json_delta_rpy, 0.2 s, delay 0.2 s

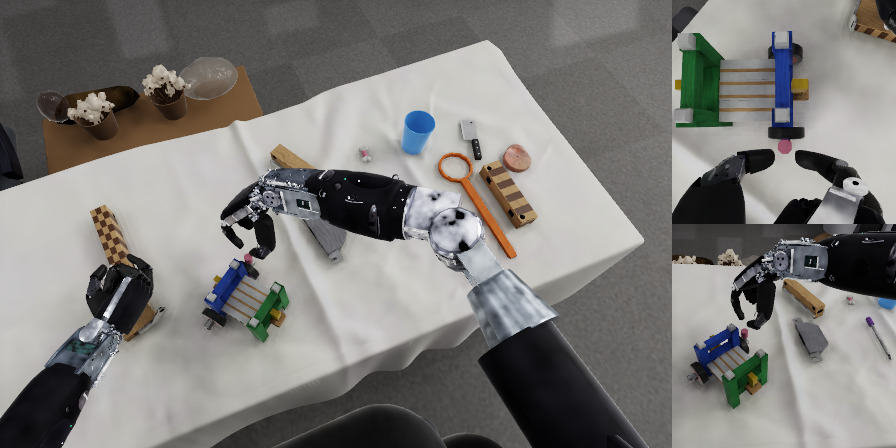R 451 15 86, -25 29 -93, 80 60 -3, 17, tips 27 23 142, 16 62 140, 2 26 75, -14 30 76, -32 34 79. L 525 232 60, 98 5 -20, 5 -100 0, 36, tips -15 18 141, -5 78 137, 6 33 70, 22 35 69, 39 39 69. Camera 125 -7 764, 41 -18 -89, -39 -92 1

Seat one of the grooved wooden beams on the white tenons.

{"right": {"grip": 0.24}, "left": {"position": {"x": 4.6, "y": 0.5, "z": -6.7}, "rotation": {"roll": 0.1, "pitch": 0.0, "yaw": -0.2}, "grip": 0.43}}
